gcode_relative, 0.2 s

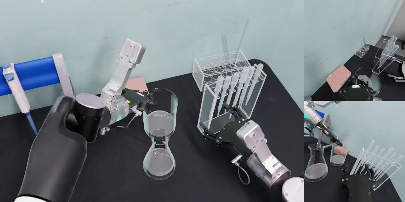R 590 -199 121, 93 35 -8, 36 -87 34, 69. L 688 -41 134, 57 -59 -57, -72 -70 1, 8. Camera 166 62 799, 60 -13 -79, -22 -98 0

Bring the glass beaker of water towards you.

T2 G91 G1 X-1.1 Y14.9 Z-0.2 A0.3 B-0.4 C0.7 S0.0
